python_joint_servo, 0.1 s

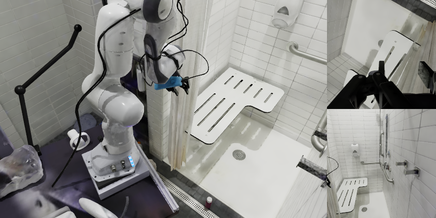R joints 16 13 9 -147 -83 159 57, 422 188 498, 40 -18 -90, -63 66 -41, 51. Camera -172 -637 1370, 36 62 -70, 86 -50 0
arm.servo_j([0.279, 0.221, 0.150, -2.561, -1.449, 2.767, 0.993])
arm.gripper.move(0.051)

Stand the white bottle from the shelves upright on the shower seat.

arm.servo_j([0.341, 0.306, 0.173, -2.513, -1.586, 2.721, 1.178])
